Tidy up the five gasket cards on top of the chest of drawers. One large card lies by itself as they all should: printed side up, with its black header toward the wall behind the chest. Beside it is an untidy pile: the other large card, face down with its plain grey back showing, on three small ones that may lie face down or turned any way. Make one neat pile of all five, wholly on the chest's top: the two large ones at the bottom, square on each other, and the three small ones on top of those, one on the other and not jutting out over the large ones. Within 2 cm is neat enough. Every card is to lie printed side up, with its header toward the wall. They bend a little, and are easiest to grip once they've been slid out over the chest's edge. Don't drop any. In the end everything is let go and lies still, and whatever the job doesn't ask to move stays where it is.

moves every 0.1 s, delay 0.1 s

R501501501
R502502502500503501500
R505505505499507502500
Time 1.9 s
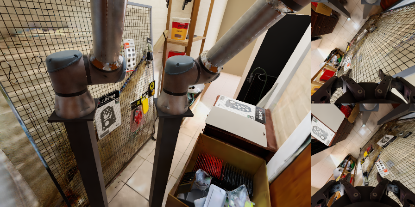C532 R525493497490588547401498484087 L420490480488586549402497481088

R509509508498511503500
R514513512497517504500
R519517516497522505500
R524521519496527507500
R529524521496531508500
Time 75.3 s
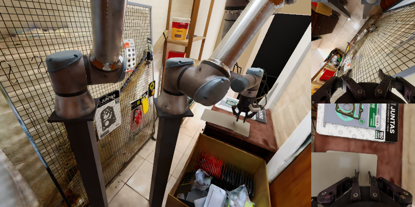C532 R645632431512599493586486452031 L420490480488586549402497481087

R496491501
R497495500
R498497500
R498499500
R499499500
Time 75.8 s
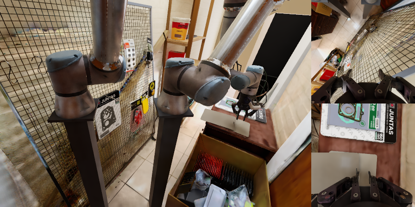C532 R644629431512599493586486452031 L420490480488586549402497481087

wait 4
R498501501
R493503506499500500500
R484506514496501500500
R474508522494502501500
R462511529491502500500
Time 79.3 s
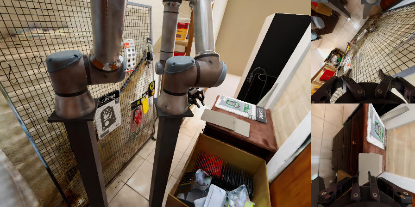C532 R590628460563570465561428467031 L420490480488586549402497481087

R502514499490500480500
R502517499487500476500
R503518499486499474500
R503519499486499473500
R503519499486499473500
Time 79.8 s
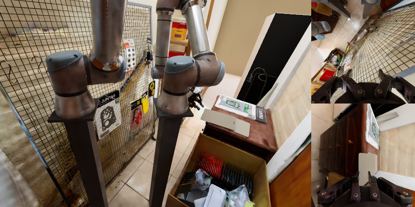C532 R591632460575552459546415475031 L420490480488586549402497481087

R502518499486499474500
R502515499489500479500
R503513498489500480500
R504512497490500481500
R505511497490500482500
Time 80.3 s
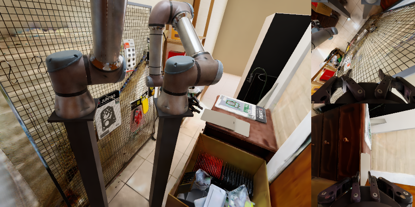C532 R592637460585524453521403488031 L420490480488586549402497481087

R504508497493500486500
R505506497493500488500
R506505496494500489500
R507504496494500489500
R507504495495500490500
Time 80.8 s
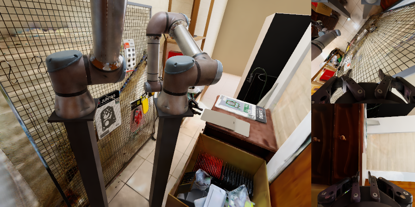C532 R593639459588508452507400496031 L420490480488586549402497481087

R507503496496500492500
R506502496497500494500
R506502496498500497500
R506501496
R506501496
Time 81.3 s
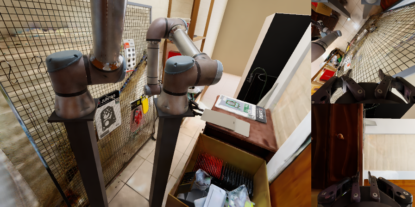C532 R595640459588501452501400499031 L420490480488586549402497481087

R506501496
R505501496
R505501496
R504501496
R504501496
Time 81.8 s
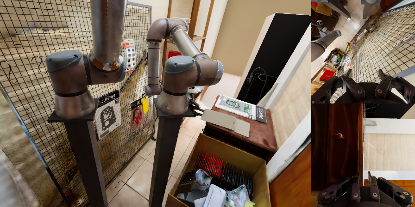C532 R596640458588501452501400499031 L420490480488586549402497481087

R504500496
R505500495
R505500495
R505501495
R505501496
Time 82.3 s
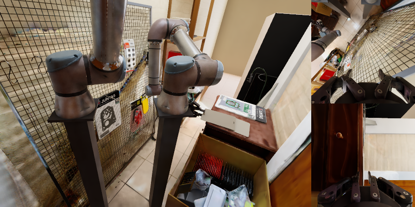C532 R597640457588501452501400499031 L420490480488586549402497481087

R505501496
R504501496
R503500496
R502500497
R502500497
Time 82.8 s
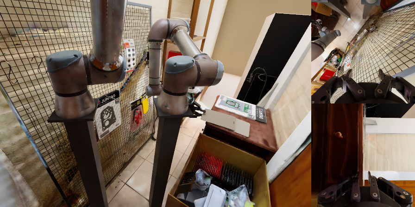C532 R598640457588501452501400499031 L420490480488586549402497481087

R501500498
R501500498
R501500498
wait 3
R500500500500500500468
R500500500500500500468
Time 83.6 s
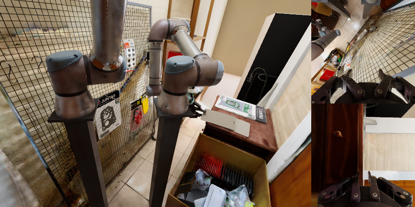C532 R598640456588501452501400500031 L420490480488586549402497481087

R500500500500500500468
hold
R500500500500500500481
R500500500500500500495
R500500500500500500495
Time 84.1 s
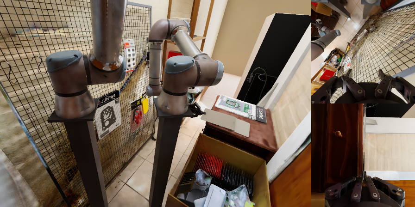C532 R599640456588501452501400500005 L420490480488586549402497481087

R500500500500500500495
R500500500
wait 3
R500495500
R500490500
R500484501
R499480501
R499478501
R499478501
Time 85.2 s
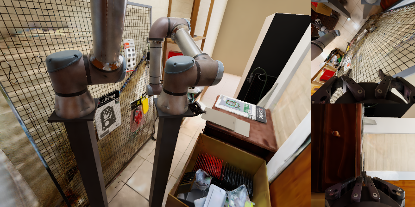C532 R599637456588500452500400500005 L420490480488586549402497481087

R499483501
R500488501
R500493501
R500496501
R500498500
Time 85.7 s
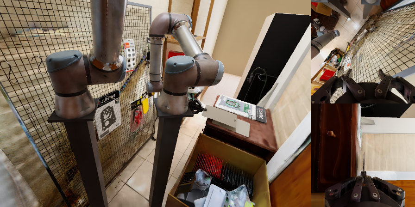C532 R599633456588500452500400500005 L420490480488586549402497481087

R500498500
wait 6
R500500501
R500499502498500501495
R501498505496500503495
R501495509493500505495
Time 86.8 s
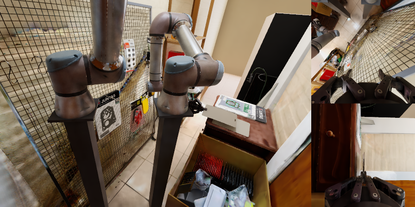C532 R599632456588500452501400501005 L420490480488586549402497481087

R502493513490501508495
R503490516487501510495
R505487519484501512495
R506484521481500514495
R508481523478500516495
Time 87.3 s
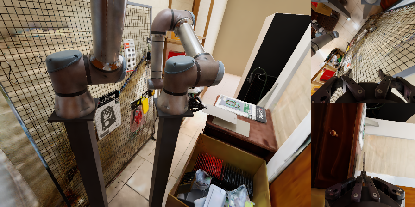C532 R600629460587503451510401513005 L420490480488586549402497481087

R509478525476500518495
R511475526474500519495
R512471527473499521495
R514469528472499521495
R516466528471498522495
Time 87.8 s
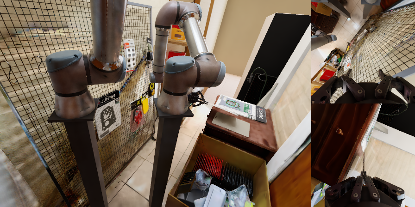C532 R602623467587506450527411535005 L420490480488586549402497481087

R518464527471498522495
R519461526470497523495
R520459525470497523495
R521458523470497523495
R522457521471496522495
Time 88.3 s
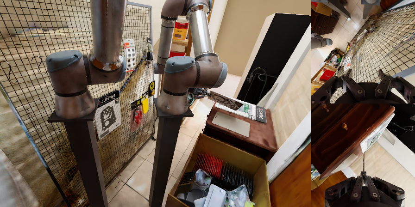C532 R608611475585512449546437563005 L420490480488586549402497481087

R522457519471496521495
R522457517472495520495
R522457515473495520495
R522458513475495519495
R521460511477496517495
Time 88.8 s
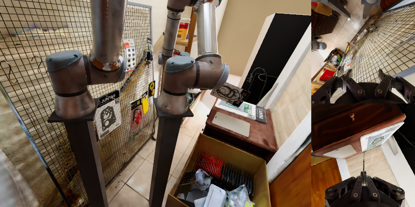C532 R615598480585516449553469579005 L420490480488586549402497481087

R520463509479496516495
R518466507481496514495
R516470505483496512495
R513474504486497510495
R511479503489497508495
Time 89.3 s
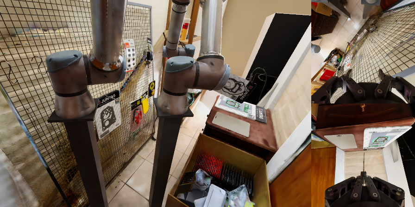C532 R620588482584518449553493584005 L420490480488586549402497481087

R508485503492498506495
R505490502495499504495
R503494502497499502495
R501497501
hold
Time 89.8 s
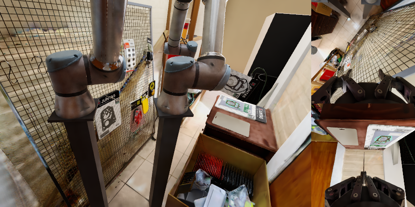C532 R622584482584519449551503586005 L420490480488586549402497481087

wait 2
R500501501
R501502503498500501495
R503505505496499503495
R505508508492499505495
R508512510489498508495
R511516513485497510495
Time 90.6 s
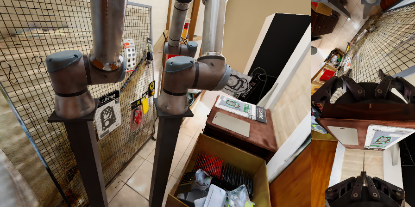C532 R623585484584519449550508586005 L420490480488586549402497481087

R513519516482496512495
R516522518480496514495
R518525519477495516495
R520528521475494517495
R522531521473494518495
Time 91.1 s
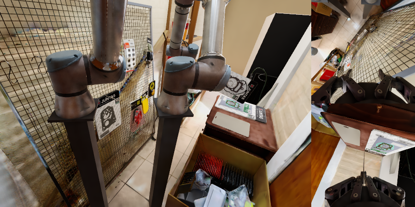C532 R627590488583521449545529585005 L420490480488586549402497481087

R524533522471493519495
R525534522470493520495
R527536521469492521495
R528537521469492521495
R529538519469492521495
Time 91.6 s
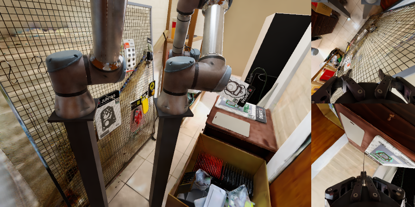C532 R634599495583522448530561574005 L420490480488586549402497481087

R529538518469492521495
R529538516469492521495
R529538515470492520495
R528537513471492520495
R527536511472492519495
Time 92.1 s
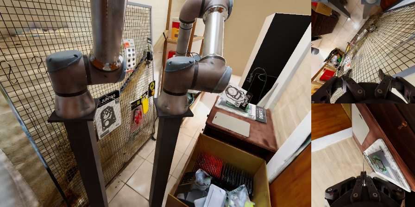C532 R643610501582524448508585552005 L420490480488586549402497481087

R526534510474492517495
R524531508476493516495
R522528506478494514495
R519525505481495513495
R516522503484496511495
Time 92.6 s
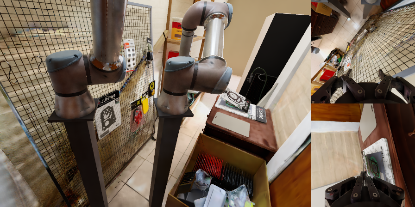C532 R650620504582525448488595527005 L420490480488586549402497481087

R513518502487496509495
R510514501491497506495
R506509500494498504495
R504506500497499502495
R502504500
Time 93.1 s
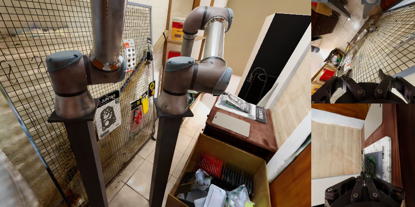C532 R654624504581526448479597515005 L420490480488586549402497481087

R501503499
R501502499
hold
hold
hold
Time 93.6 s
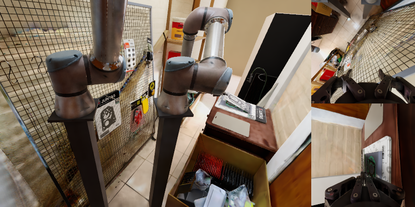C532 R654625504581526448478597514005 L420490480488586549402497481087

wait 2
R499503501504500506527
R498506501508500513527
R497510501512500519527
R497511501515500524527
R497512502516500526516
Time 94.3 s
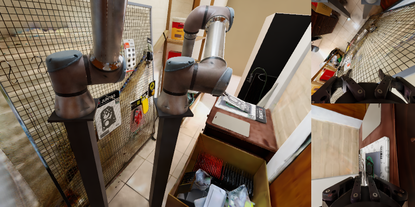C532 R654627504578535449471594519023 L420490480488586549402497481087

R497513503517499527500
R497513503517499527500
R497513504518499527500
R495510505516499524500
R493507506514499521500
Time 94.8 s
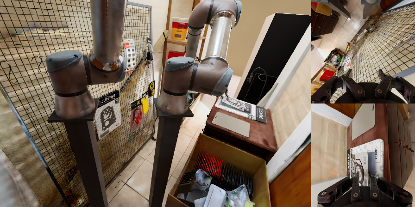C532 R653631505565563457447578534031 L420490480488586549402497481087

R490504508511499517500
R488502508509500514500
R487499509509500513500
R486497508508500513500
R489497507507500510500
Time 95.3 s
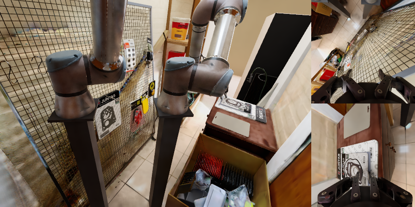C532 R651633507552578466434562543031 L420490480488586549402497481087

R491493505507500512500
R494489504508500513500
R496485502509500515500
R498482501510500516500
R499480500511500517500
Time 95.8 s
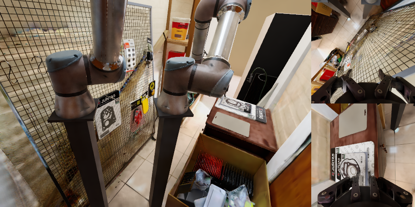C532 R648630508540588474426548548031 L420490480488586549402497481087

R500479500511500517500
R500483500509500513500
R500488500506499509500
R500492501504499505500
R500495501502499503500
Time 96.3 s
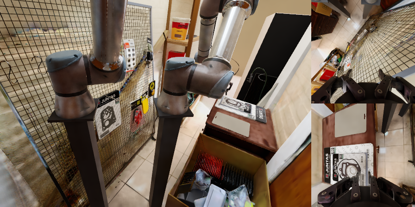C532 R648626508528594482421533551031 L420490480488586549402497481087

R500496501
R500497501
R500498501
hold
hold
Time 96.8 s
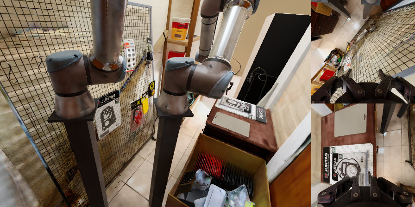C532 R648625508526595483420531551031 L420490480488586549402497481087

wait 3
R500501497499501499500
R501501489496501499500
R502502477491501498500
R503503462485500497500
R505502446479499496500
R506499432472498494500
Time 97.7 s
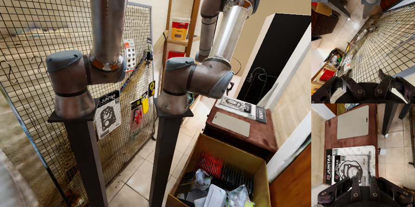C532 R649625504527593477421535550031 L420490480488586549402497481087

R508493419467496493500
R510486409461494492500
R513476403456492492500
R516466401452488491500
R519455404449485492500
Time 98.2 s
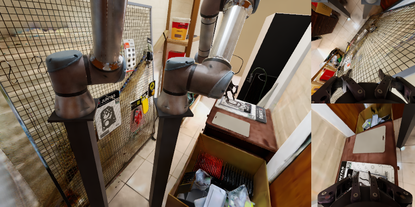C532 R651623479535578448422555530031 L420490480488586549402497481087

R523446411447480492500
R526439422446476494500
R529435436445472496500
R532434453445468499500
R533438470445464502500
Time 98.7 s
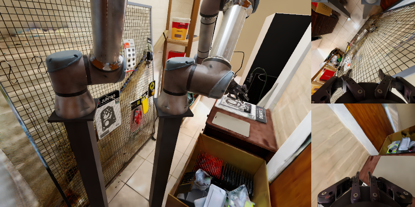C532 R658607453553538424426564480031 L420490480488586549402497481087

R533446487447461506500
R532458502449459510500
R528473515452457514500
R523489524455457518500
R515505529458458522500
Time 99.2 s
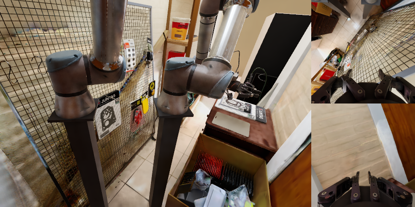C532 R668591448580503440442533425031 L420490480488586549402497481087

R507519531461460525500
R498531529464462528500
R490540525468465529500
R483546520471469530500
R477549514475473530500
